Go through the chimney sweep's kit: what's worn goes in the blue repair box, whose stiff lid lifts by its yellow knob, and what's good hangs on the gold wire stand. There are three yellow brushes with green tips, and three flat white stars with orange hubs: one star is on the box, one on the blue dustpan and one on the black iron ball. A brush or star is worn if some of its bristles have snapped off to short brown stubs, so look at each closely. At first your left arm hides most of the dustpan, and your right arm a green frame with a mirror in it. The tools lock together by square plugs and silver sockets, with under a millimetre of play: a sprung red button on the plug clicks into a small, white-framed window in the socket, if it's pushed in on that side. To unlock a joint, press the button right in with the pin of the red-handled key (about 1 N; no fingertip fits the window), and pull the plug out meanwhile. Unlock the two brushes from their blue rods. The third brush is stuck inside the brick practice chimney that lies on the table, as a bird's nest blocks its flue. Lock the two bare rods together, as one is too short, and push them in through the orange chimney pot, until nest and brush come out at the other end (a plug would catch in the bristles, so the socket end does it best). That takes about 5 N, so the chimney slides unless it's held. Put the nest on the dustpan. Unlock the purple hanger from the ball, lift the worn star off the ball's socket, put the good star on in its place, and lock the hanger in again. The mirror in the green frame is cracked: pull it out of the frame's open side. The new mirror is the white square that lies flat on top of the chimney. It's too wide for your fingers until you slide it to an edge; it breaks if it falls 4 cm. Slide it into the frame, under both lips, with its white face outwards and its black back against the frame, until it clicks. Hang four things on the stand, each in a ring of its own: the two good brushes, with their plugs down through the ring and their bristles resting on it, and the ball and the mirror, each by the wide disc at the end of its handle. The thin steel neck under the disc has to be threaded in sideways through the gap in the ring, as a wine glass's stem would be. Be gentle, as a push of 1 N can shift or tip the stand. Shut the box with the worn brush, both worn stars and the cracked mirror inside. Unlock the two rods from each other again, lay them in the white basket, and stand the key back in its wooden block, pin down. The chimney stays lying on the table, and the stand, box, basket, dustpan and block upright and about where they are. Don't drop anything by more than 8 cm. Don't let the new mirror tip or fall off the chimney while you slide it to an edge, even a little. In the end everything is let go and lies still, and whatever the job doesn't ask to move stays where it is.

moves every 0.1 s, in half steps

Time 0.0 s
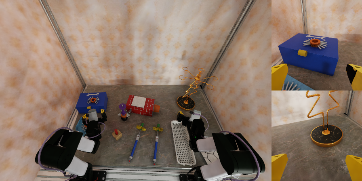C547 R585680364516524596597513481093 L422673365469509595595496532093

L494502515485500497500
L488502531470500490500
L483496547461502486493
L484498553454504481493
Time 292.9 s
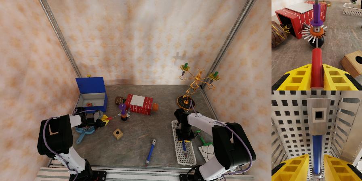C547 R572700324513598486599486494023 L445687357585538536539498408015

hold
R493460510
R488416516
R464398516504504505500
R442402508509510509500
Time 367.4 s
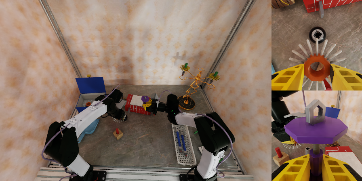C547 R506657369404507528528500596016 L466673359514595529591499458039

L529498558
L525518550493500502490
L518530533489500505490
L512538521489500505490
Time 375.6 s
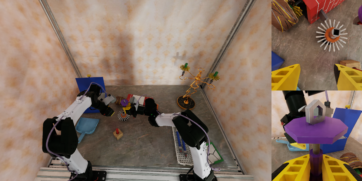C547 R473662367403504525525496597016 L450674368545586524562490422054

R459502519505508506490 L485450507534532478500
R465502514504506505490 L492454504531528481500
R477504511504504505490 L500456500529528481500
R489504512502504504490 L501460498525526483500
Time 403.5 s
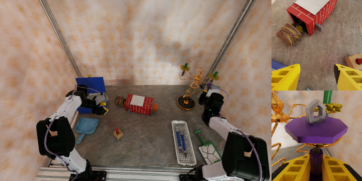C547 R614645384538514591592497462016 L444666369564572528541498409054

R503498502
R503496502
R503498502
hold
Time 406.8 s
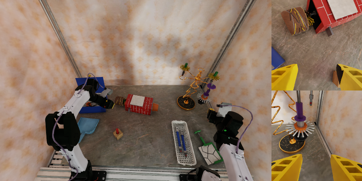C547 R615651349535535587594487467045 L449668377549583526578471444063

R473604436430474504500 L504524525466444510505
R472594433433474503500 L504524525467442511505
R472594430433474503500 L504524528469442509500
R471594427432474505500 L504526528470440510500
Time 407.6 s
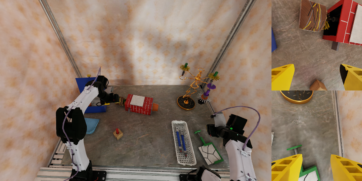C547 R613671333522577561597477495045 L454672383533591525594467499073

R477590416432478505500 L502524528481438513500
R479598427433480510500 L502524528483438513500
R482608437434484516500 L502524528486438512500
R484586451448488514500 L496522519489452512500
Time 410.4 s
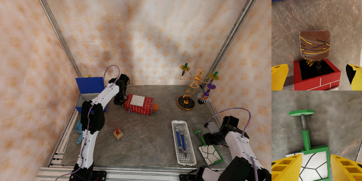C547 R610688322510595529598485514045 L463680401488592538518465592092

L492510501499498509500
L497504500
hold
hold
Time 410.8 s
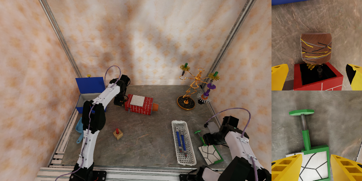C547 R610688322510595529598485514045 L463681401485592537518466592092

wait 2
L496526509
L491548519
L486564522
L486574522
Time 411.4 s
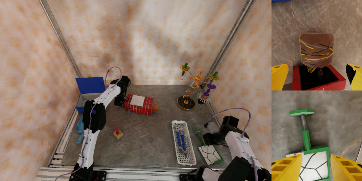C547 R610688322510595529598485514045 L463685402484592536518466592092

L485568524
L484554525
L486536522
L488532516
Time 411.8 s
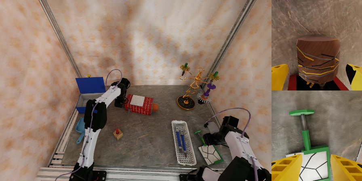C547 R610688322510595529598485514045 L462691404484592536517466593092

L489534515
L488538513
L486542512
L486542512
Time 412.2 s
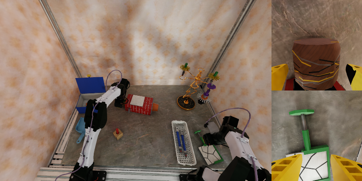C547 R610688322510595529598485514045 L461693406484592537517466592092

L487540511
L490534510
L491528506
L491524506
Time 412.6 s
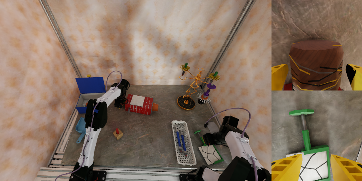C547 R610688322510595529598485514045 L461695406484592537517466592092

L492522504
L490522503
L492522504
L493518502
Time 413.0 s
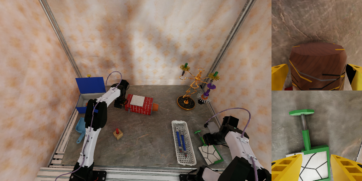C547 R610688322510595529598485514045 L459697407484592537518466592092

L499510504
L504506501
L506502499
L504502498
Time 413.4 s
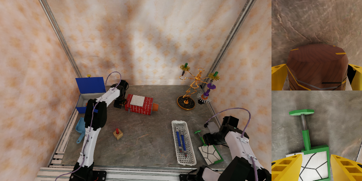C547 R610688322510595529598485514045 L459698407485592537519466592092

L504500498
hold
L501500498500500500475
L501500498500500500475
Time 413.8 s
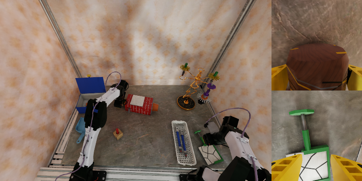C547 R610688322510595529598485514045 L459698407485592537519466592080

L501500498500500500486
L500500497500500500489
L500500497500500500489
L500500497500500500489
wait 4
L475490504
L450482511
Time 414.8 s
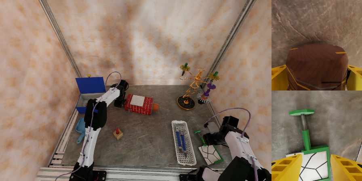C547 R610688322510595529598485514045 L459698407486592537519466592078

L429466515
L411452517
L427412499499504504490
L458370479501514506490
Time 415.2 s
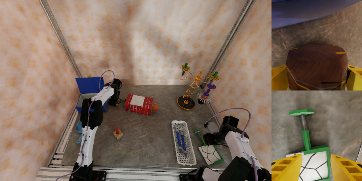C547 R610688322510595529598485514045 L447698409485593534518469593078

L492336447501528506490
L506342458506526502490
L509360474513518499490
L510368455509524501490
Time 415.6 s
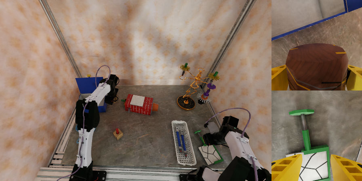C547 R610688322510595529598485514045 L446684404487593534528471592078

L507374429502536504490
L505356405500544507490
L503366428505536504490
L486398441506540505490
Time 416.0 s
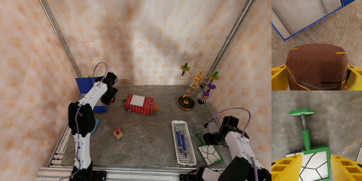C547 R610688322510595529598485514045 L446672393490594532544475586078

L467444444502546507490
L449478438497552508490
L438474450502556507490
L434462464511558505490
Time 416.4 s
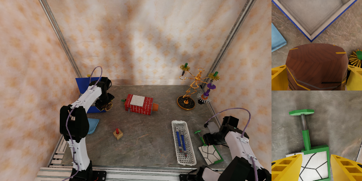C547 R610688322510595529598485514045 L438677381493597522563487576078

L441456469515562503490
L440462466514562505490
L442470465511564505490
L443470466511564505490
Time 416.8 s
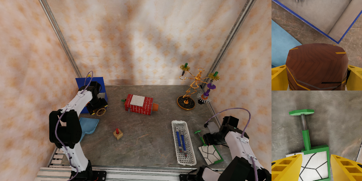C547 R610688322510595529598485514045 L426680372497598519582491557078

L445470467512566507490
L445470467512566507490
L443472466512566507490
L443474466512566507490
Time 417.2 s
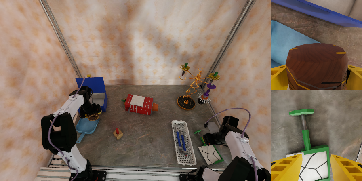C547 R610688322510595529598485514045 L416683363500599514594495532078

L443478466512566507490
L444480464511566508490
L445480467511566508490
L465472484512550507490
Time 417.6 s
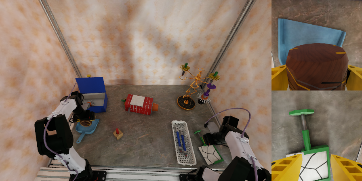C547 R610688322510595529598485514045 L406687355502600510600497506078

L476484495514538505490
L488494503515528503490
L490500503516520502490
L491500509516514502490
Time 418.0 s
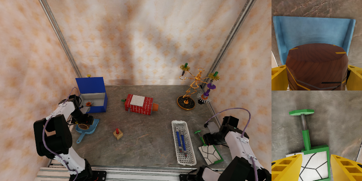C547 R610688322510595529598485514045 L403692351503600508600498492078

L494496518518508503490
L496492522519504501490
L498490523517502500490
L497490520514502501490
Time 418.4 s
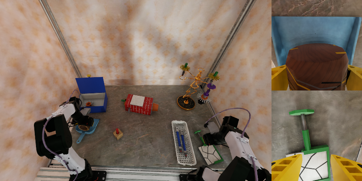C547 R610688322510595529598485514045 L403695352502599510599499490078

L499490519513502499490
L500494517513500499490
L501498516511500498490
L501494516511500498490
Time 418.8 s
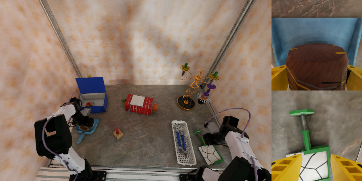C547 R610688322510595529598485514045 L403696352502599511599499489078

L500490517510500497490
L500492517510500497490
L500490517511500498490
L500490517510500500490
L500490517510500500490
L500490517508500499490
L500490517508500499490
L500490517508500499490
L501490516508500499515
L500490517508500499515
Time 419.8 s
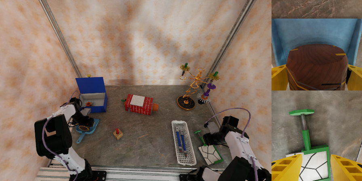C547 R610688322510595529598485514045 L403696353502599513599499489086

L499492514508500499512
L500492503
L501494498
L501494496
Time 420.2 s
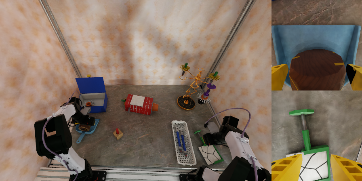C547 R610688322510595529598485514045 L403696355503599516599499489092

L499448494
L499402494
L525370503
L551360505
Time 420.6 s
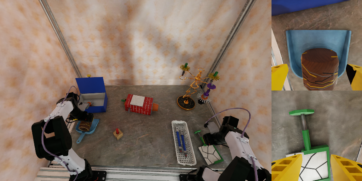C547 R610688322510595529598485514045 L403684358502598519599501489092

L577392497497496498500
L589426490491490496500
L571452487488484496500
L556470501491468491494
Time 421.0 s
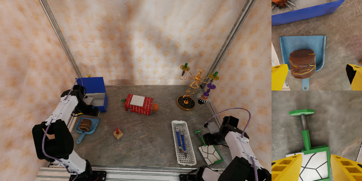C547 R610688322510595529598485514045 L416673360504598520599498488091

L549482518495454489494
L552496531498446486492
L558506540497442483495
L557510547499440482492
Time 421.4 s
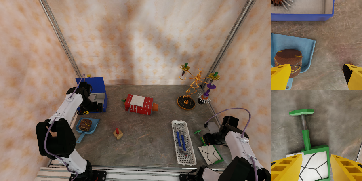C547 R610688322510595529598485514045 L424672364507598520599491509082

L557508554501438481495
L558504562506436482493
L560504566506436482495
L559504568507436480492
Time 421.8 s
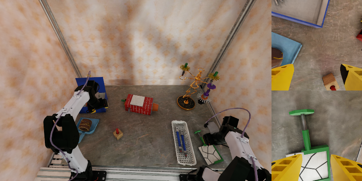C547 R610688322510595529598485514045 L433673371509597522592483535073

L559504568509436481495
L558504567509436481492
L559504568509438481495
L558504570509438481492
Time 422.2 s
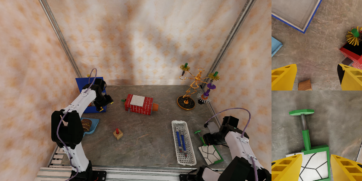C547 R610688322510595529598485514045 L442675378512595527578474558064

L557506571509436484495
L555506570509436484492
L555506570509436484495
L551506569509436487493
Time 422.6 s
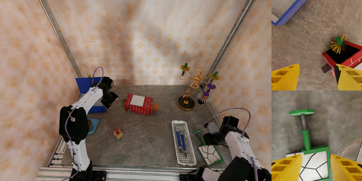C547 R610688322510595529598485514045 L453676387514594532557466575054

L548508570508434489495
L547508569508436489492
L538508563509440491495
L528508553508448493500
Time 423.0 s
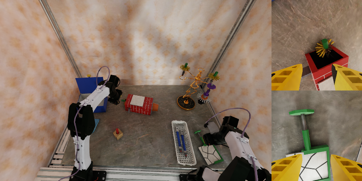C547 R610688322510595529598485514045 L461677395513592537534461586046

L515516543506460499500
L507520538503470502500
L502526531504478505500
L502524528502482507500
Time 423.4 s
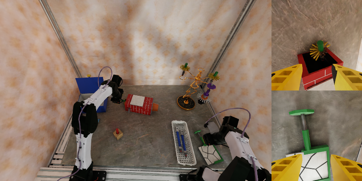C547 R610688322510595529598485514045 L463679398511592538522461589046

L502522524502486507500
L504520525502486507500
L505522524501488508500
L504520525501488508500
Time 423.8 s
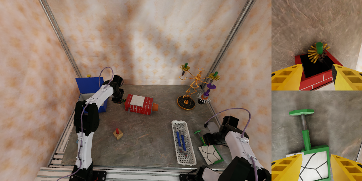C547 R610688322510595529598485514045 L464681400511592538519461590046

L501516518503490510500
L499514512501492508500
L496512509501492508500
L497512508501492508500
L497510508503492510500
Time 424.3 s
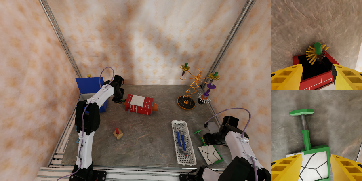C547 R610688322510595529598485514045 L464682401510592538518461590046

L497512508503494510500
L499510509501494508500
L499508509501496506500
L497502508
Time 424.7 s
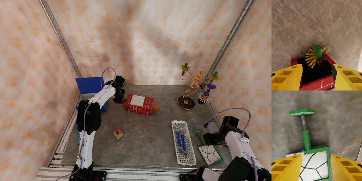C547 R610688322510595529598485514045 L464684402506592538517462591046

L496496502
L499494502
L500494500
L500494500
L500496500
L500496500
L501496498
L501496498
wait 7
L504514508497486500500
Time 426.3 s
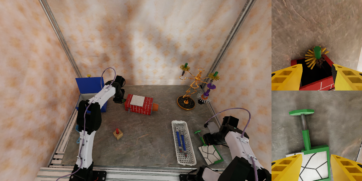C547 R610688322510595529598485514045 L464684402505592539516461591046

L508532516496474502500
L508532516495476504500
L502558507488478506500
L494568501486480509500
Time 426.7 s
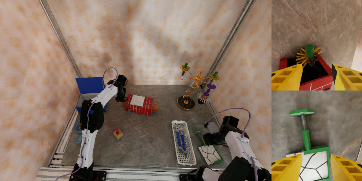C547 R610688322510595529598485514045 L467685406503591541507459591046

L490564503486482509500
L491552499489486509500
L491546496490490507500
L492542494490494507500
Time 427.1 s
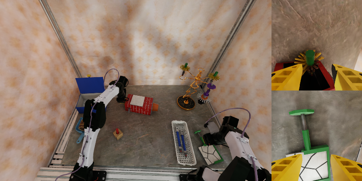C547 R610688322510595529598485514045 L466689408500592539502461592046

L491546496490496507500
L491550496489496509500
L491552496487496508500
L490548497490496507500
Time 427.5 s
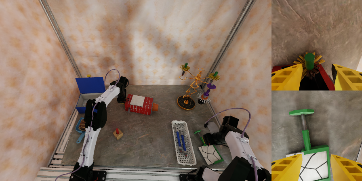C547 R610688322510595529598485514045 L466692409499592538502462592046

L492544494490498507500
L491542491489498505500
L491542489488498506500
L493540490489498505500
L493540490489498505500
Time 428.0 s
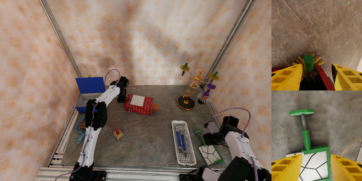C547 R610688322510595529598485514045 L466692410498592538502462592046

L493540490489498505500
L494536488489498505500
L497526488490498503500
L499506492
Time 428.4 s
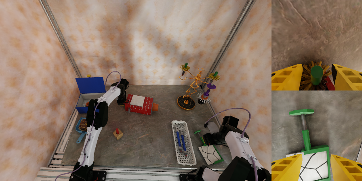C547 R610688322510595529598485514045 L465698408495594533502467594046

L501490498
L503486502
L503488502
L503490502
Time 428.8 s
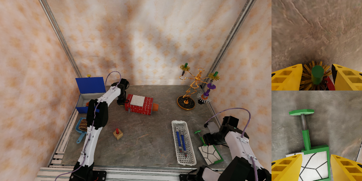C547 R610688322510595529598485514045 L465698408495594533502467595046

L503492502
L502492501
L502494501
L502494501
L502494501
L502494501
L502494501
L502494501
L502494501
L502494501
L502494501
L502494501
L502494501
L502496501503502500461
